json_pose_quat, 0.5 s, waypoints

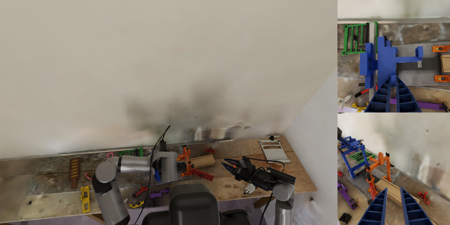R 327 -283 269, 67 66 -32, 70 -71 0, 22. L 386 79 230, 48 17 -86, 10 -98 -14, 8. Camera -65 41 1203, 65 -4 -76, -9 -100 -3
{"right": {"position": [0.327, -0.283, 0.269], "rotation": [0.221, -0.753, -0.308, -0.538], "gripper": 0.022}, "left": {"position": [0.386, 0.079, 0.230], "rotation": [0.082, -0.964, -0.029, -0.251], "gripper": 0.008}}

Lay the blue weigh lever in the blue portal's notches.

{"right": {"position": [0.328, -0.283, 0.269], "rotation": [0.223, -0.752, -0.308, -0.538], "gripper": 0.021}, "left": {"position": [0.386, 0.081, 0.221], "rotation": [0.082, -0.964, -0.029, -0.250], "gripper": 0.000}}
